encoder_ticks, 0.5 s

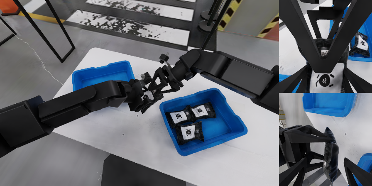R joints -45 36 66 -99 -111 -22 61, 466 -38 189, -26 72 -64, 22 -60 -77, 67. L joints 33 -34 -68 107 43 -6 -38, 454 -12 157, 27 -74 -62, -94 -35 1, 58. Torso joints 41. Base. Camera 217 24 600, 50 0 -87, 0 -100 0
1531,2455,2802,927,791,1803,2744,67,2419,1666,1277,3265,2538,1984,1617,58,41,0,0,2048

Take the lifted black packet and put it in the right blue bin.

1539,2450,2802,927,797,1802,2744,68,2424,1667,1275,3267,2536,1985,1616,30,41,0,0,2048
